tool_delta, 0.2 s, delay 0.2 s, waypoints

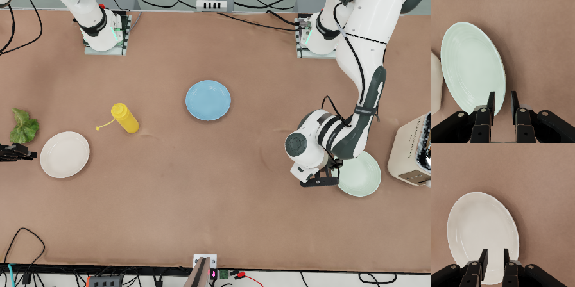R -706 958 269, 49 87 8, -84 50 -20, 24. L 443 984 226, 60 80 -2, -80 60 2, 23. Camera 1051, 0 95 32, 100 0 0

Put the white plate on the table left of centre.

R495533512499496499499 L500501501500500500501
